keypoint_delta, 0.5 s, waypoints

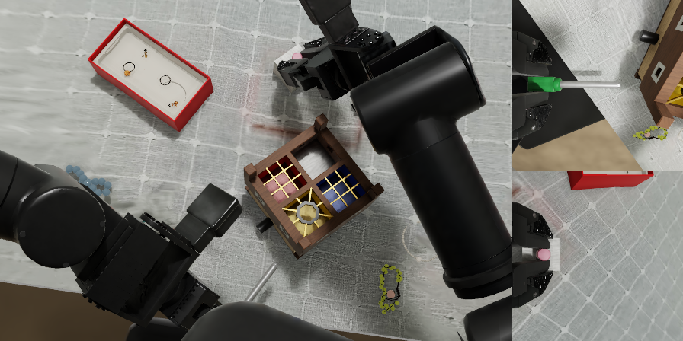R 66 800 399, -36 80 48, 79 -1 61, 16. L -36 792 -2, 40 88 -25, 70 -47 -54, 20. Camera 867, 0 97 26, 100 0 0

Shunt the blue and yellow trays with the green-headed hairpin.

R501501500483502484521502513 L500500500486509511514491489
